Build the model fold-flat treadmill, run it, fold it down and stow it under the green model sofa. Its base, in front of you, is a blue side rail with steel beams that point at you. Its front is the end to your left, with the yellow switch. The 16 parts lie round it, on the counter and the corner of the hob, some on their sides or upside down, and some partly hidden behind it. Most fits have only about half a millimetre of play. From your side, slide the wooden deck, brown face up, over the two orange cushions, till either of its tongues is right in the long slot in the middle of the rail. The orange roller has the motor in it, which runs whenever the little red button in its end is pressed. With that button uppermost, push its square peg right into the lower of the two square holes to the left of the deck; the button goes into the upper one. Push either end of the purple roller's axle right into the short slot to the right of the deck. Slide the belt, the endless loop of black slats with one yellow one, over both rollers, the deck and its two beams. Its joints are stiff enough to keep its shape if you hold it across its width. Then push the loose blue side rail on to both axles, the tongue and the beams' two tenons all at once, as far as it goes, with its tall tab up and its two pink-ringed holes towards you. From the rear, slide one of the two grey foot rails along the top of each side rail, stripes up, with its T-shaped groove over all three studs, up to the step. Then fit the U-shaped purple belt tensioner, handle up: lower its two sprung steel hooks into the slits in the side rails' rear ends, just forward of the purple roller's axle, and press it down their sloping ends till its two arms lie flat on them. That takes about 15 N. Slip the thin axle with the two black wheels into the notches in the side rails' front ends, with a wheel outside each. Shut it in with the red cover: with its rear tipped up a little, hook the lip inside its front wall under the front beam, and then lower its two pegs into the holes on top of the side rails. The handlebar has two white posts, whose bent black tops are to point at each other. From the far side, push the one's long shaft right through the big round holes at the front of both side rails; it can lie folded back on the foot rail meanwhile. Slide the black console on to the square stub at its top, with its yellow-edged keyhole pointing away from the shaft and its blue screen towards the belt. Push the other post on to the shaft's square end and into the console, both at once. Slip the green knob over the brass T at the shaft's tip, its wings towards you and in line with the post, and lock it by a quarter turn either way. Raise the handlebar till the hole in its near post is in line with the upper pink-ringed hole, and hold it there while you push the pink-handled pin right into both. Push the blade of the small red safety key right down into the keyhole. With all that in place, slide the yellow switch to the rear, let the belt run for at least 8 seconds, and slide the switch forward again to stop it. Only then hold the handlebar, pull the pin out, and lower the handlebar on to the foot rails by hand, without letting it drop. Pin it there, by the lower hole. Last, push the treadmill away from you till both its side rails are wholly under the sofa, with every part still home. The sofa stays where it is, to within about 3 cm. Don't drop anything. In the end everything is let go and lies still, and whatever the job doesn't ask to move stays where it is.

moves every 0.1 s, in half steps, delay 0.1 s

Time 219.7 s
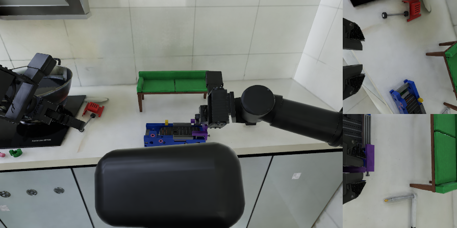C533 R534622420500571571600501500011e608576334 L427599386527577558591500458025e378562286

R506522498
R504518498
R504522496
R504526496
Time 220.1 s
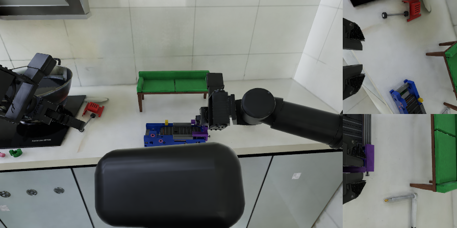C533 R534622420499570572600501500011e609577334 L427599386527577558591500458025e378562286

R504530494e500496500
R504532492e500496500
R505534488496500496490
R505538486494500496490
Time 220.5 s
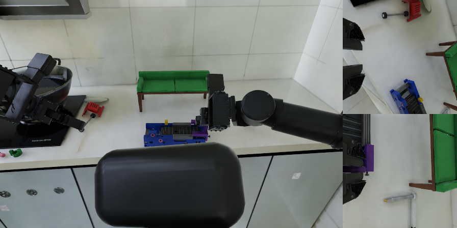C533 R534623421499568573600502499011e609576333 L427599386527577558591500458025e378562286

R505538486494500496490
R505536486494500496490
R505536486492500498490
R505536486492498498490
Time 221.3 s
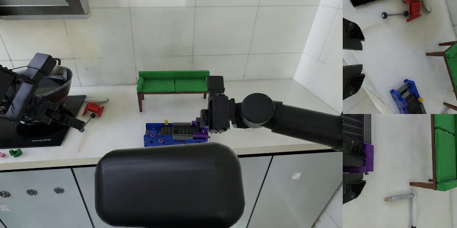C533 R535624421500568573600501499011e609576333 L427599386527577558591500458025e378562286

R501528488494498498490
R501528488494498498490
R501526488494498498490
R501526488494498498490
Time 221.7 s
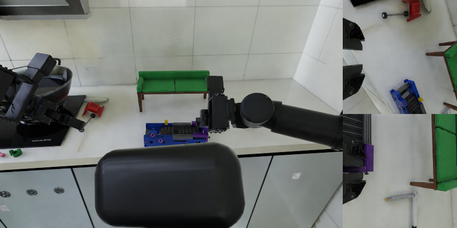C533 R535624421500568573600501499011e609577333 L427599386527577558591500458025e378562286

R501532486496498498490
R501536486498498496490
R501538484
R501540484498498498490
R501534486
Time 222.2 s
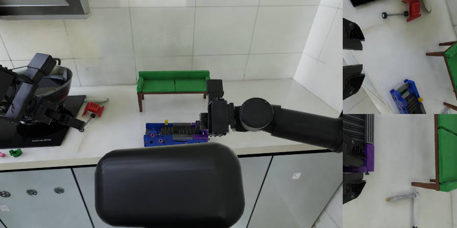C533 R535626420500566575600500499011e610578333 L427599386527577558591500458025e378562286

R501536486498498498490
R501534486
R501534486494500498490
R501534486494500498490
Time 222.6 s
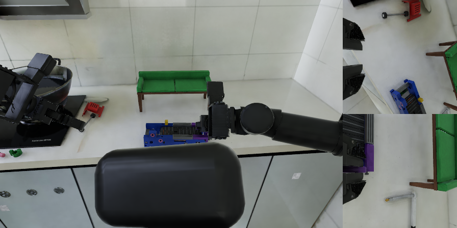C533 R535626420500564576600501499011e610579332 L427599386527577558591500458025e378562286

R501534486492498496490
R501534486492498496490
R501532486492498498490
R501532486492498498490
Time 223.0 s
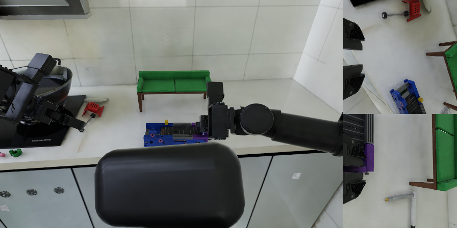C533 R535626420500564577600501499011e610579332 L427599386527577558591500458025e377563284

R501534486492498498490
R501534486492498498514 L480492507510492496500
R501532486492498498513 L457484514520484493500
R501520482494500498510 L449508526518482495509
R497504476496498498505 L458536534514488497509
R495496474 L462554536510490496507
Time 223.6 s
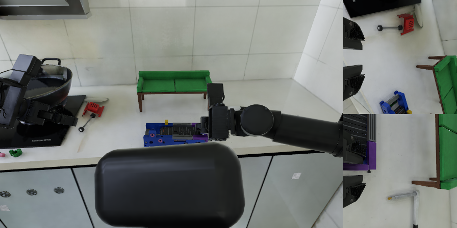C533 R536628419501565576600500498021e611579332 L420599390523569569594502467029e375567279

R495496482 L475538521506494498500
R495484484 L479538523506494498505
R497472478502500500500 L476544535508494496505
R497460476 L468562539506492496500
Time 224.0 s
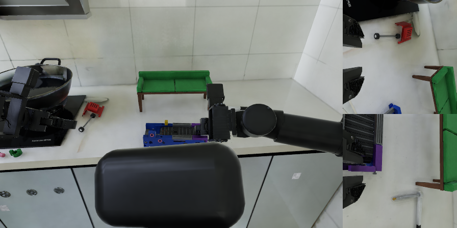C533 R535625414501566575600499500022e612578331 L413608398521563575596502472037e374572276

R499472486 L479544525504494498500
R498486496 L479540527506494498500
Re502484496 L476544537508492496500
Re502482496 L472562541506492496500
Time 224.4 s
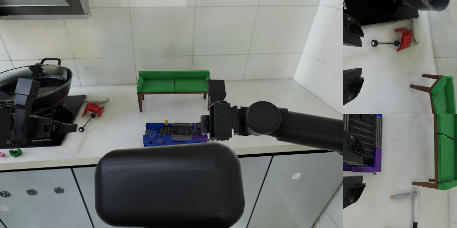C533 R534622412500566575600500500022e612576331 L409616405518558580597501477038e374575276

L483544527504496498500
L489538525504496500500
L488534533506494498500
L488542531506494498500
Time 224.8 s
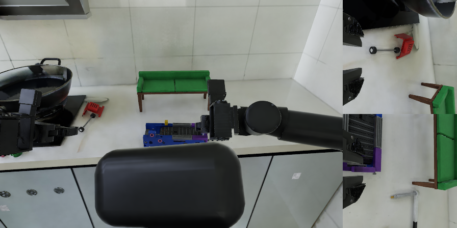C533 R534622412501566575600499499022e612574331 L406623412516554583598500481038e374577278

L491536524504494498500
L493526518
Re502484498 L495518518502498500500
Re502482498 L497514518
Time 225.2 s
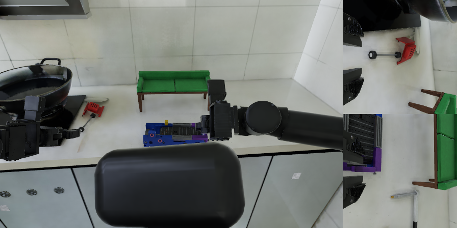C533 R534622412501566575600500499022e612574330 L404628416514551585599500484038e375578281

L499514512
L500512510
L499510512
L499510512
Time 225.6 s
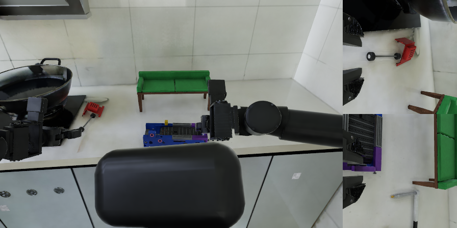C533 R535622412501566575600499499022e612572330 L404630418514551585599500484038e375578283

L499508512e502512510
L500506508e502512506
Re500488498 L502504504
Re500488498
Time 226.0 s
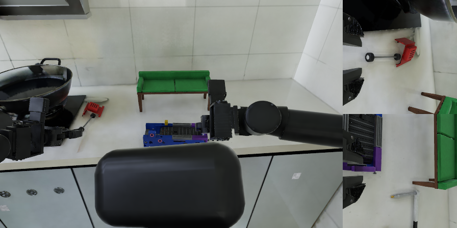C533 R534622412501566575600500499022e612572330 L404632420514551585599500484038e376579285

hold
hold
hold
L503512516502498500500
L505520530
